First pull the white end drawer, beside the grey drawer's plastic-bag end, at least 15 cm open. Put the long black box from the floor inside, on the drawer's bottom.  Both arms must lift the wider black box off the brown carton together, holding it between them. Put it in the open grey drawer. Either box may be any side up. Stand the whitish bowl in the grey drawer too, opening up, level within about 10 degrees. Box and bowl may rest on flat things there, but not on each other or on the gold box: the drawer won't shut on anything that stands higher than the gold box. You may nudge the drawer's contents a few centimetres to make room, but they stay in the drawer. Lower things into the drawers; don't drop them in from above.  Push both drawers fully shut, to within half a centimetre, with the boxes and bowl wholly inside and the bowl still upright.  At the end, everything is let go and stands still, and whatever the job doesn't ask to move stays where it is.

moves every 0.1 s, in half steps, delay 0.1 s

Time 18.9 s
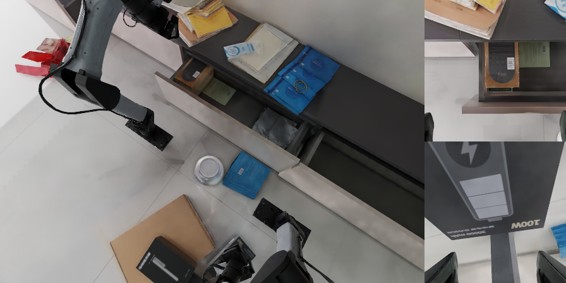C572 R530716209541586530445497583061 L459626392528588539583499444099

R501536504503466491500
R508548512503480493500
R514546517506490494500
R525534527509494492500
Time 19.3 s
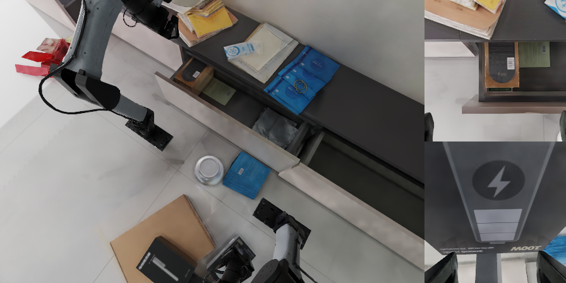C572 R529722208538585536432499574061 L459626392528588539583499444099

R532522529512496489500
R534518533512496489500
R538518535512496489500
R539518537512496489500
R543514543511498491500
R549510549509498492500
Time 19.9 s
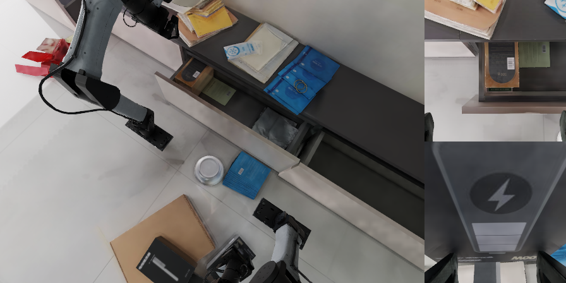C572 R529723209538585536432500573060 L459626392528588539583499444099

R563510552509508489500
R571510549510516486500
R500500500500500500500
R500500500500500500500
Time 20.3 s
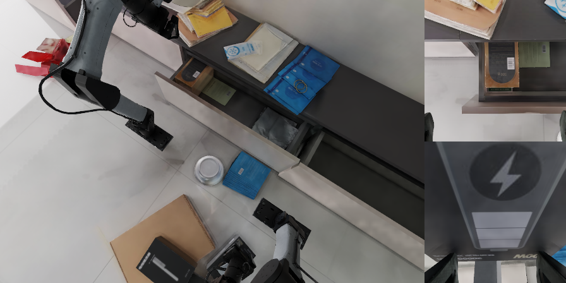C572 R532723211538586535432500573060 L459626392528588539583499444099

R478504488
R485508496
R492506498
R498506504
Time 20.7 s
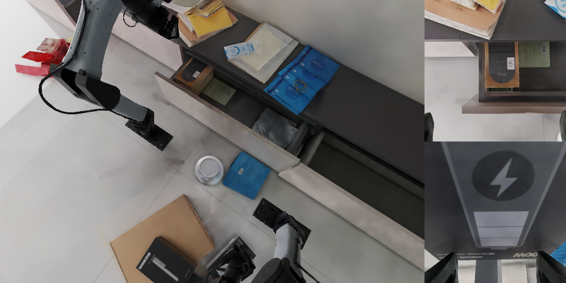C572 R530723209537587533432500574060 L459626392528588539583499444099

R499506506
R499506506
R484490491493498500500
R467472476481498501500
R462474475465496504506
R459480475451494506506
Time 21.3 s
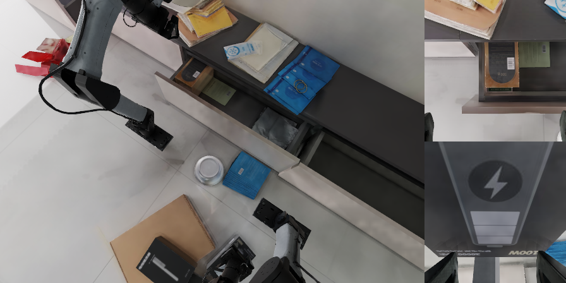C572 R528721208537588531432503573062 L459626392528588539583499444099

R462484475445494508508
R472488480446492505505
R473490477446490505505
R472490473446490505500
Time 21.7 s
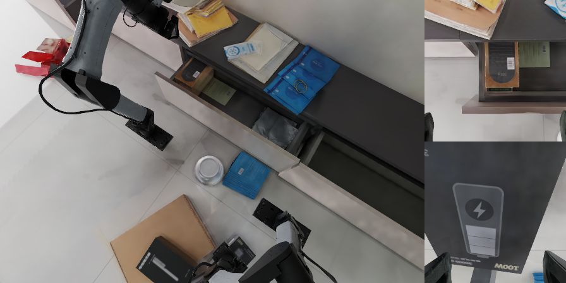C572 R520720206531594510431515571070 L459626392528588539583499444099

R476500475448492501500
R483510478451494499500
R498526482466496496500
R516540487481496493500
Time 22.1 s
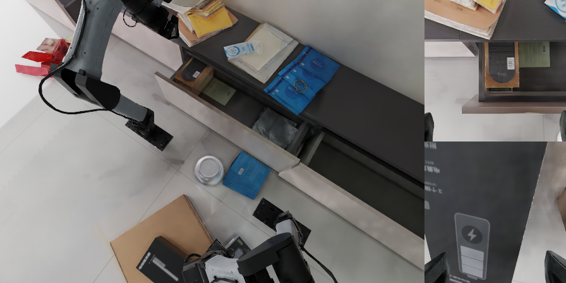C572 R512720203526595485429529563073 L459626392528588539583499444099

R533540488492498491500
R535530488494500492500
R541514489494502494500
R548506489495502496500
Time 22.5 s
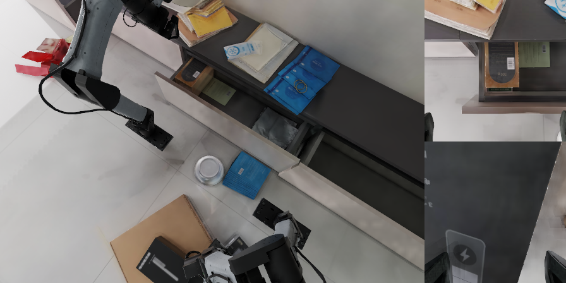C572 R513725202526595480428532561073 L459626392528588539583499444099

R556500494497502495500
R548494492
R543490493494504499500
R554492495495504496500
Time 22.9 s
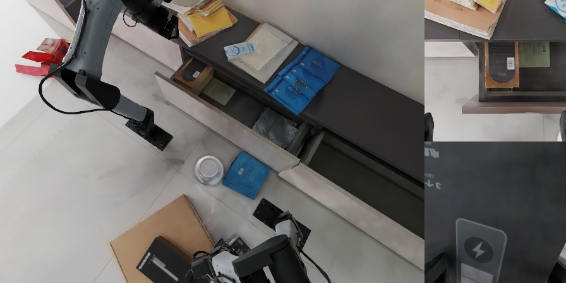C572 R518727202525595481427532560073 L459626392528588539583499444099

R564492498496502493500
R568494500494504492500
R566494502494504492500
R566494502494504492500
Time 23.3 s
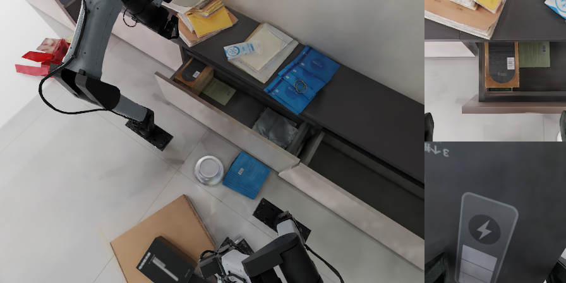C572 R524726203524595481426530560073 L459626392528588539583499444099

R545478499494502492500
R526462499495500489500
R485454488497504502472
R445452475498506518472
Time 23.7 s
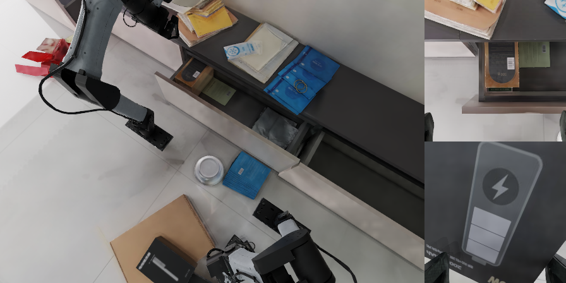C572 R531723206528595484428532561066 L459626392528588539583499444099

R420452467497508528486
R415460466502508535460
R423470467508508538460
R423484467514508539478
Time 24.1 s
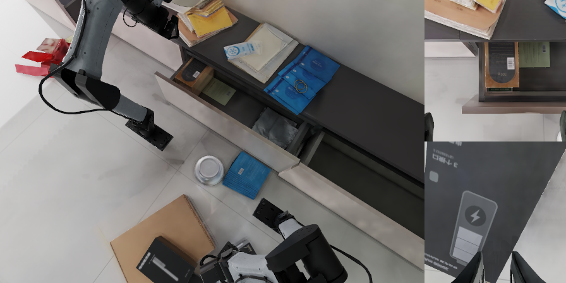C572 R520717202515597484425522562012 L459626392528588539583499444099

R412492465516510542500
R407496466516512545500
R417502473516512542500
R445504486514512529500
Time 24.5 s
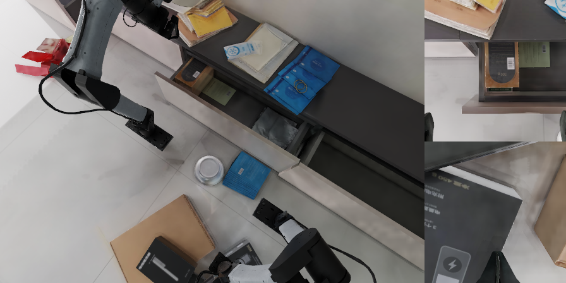C572 R507716195492599488422501563000 L459626392528588539583499444098

R452504489512512526500
R452502486508510523500
R453502483508508523500
R461502485506508520500
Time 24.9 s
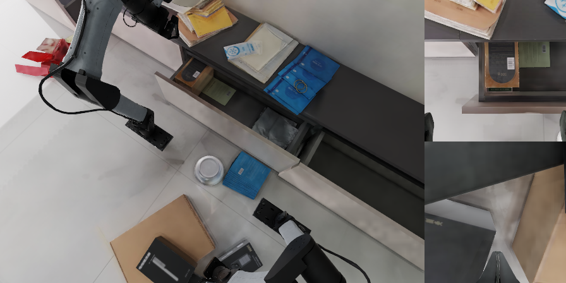C572 R500717194479598494424488564000 L459626392528588539583499444098

R468502488506506516500
R486502493503506508500
R498502497501504502500
R505502497499502498500
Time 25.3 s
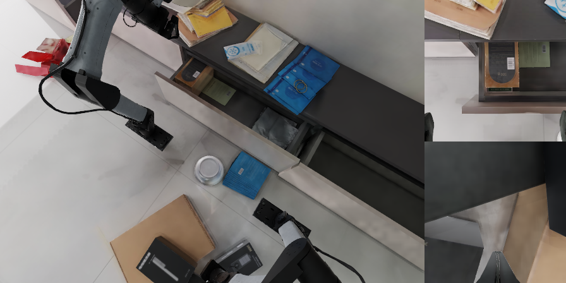C572 R496717193472596498426480565000 L459626392528588539583499444098

R511504498498500494500
R516504499497500492500
R515504497497500492500
R509502496
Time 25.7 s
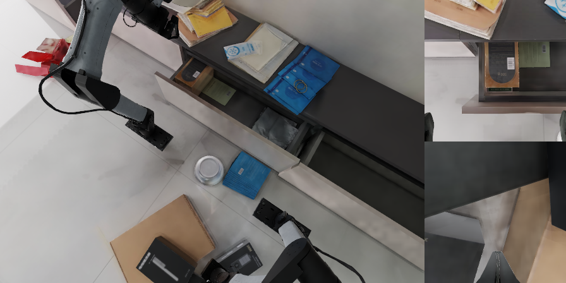C572 R497718193474596499426481564000 L459626392528588539583499444098

R507502496
R506500494
R506500494
R504500495
R504500495
R504500495
R504500495
R504500495
R503500493
R504500495
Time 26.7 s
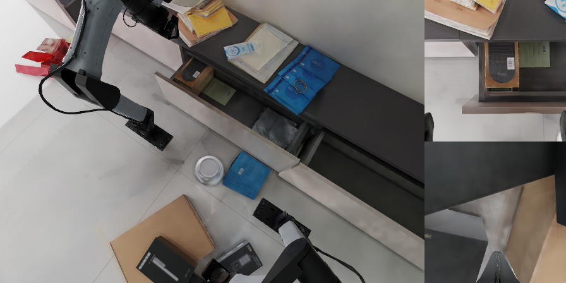C572 R498718193475597498426482564000 L459626392528588539583499444098

R502500496
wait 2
R496512472502504499500
R488522446508506497500
R486522447506506498500
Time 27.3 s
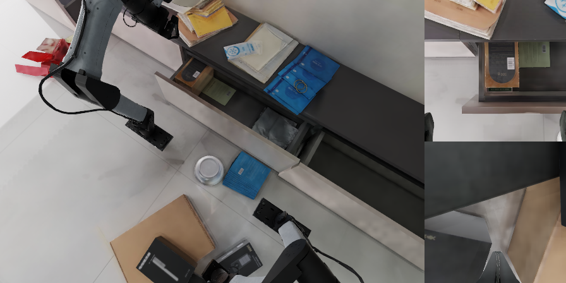C572 R498718192476597498425483564000 L459626392528588539583499444098

R483528463504506502500
R481534482502506503500
R494548494511506498500
R509552506518504491500
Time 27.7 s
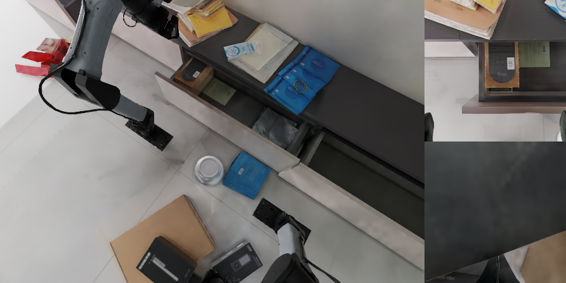C572 R497723185478598500425484564000 L459626392528588539583499444098

R522536500522502486500
R530524494524502482500
R535522498523502480500
R539522505518502481500
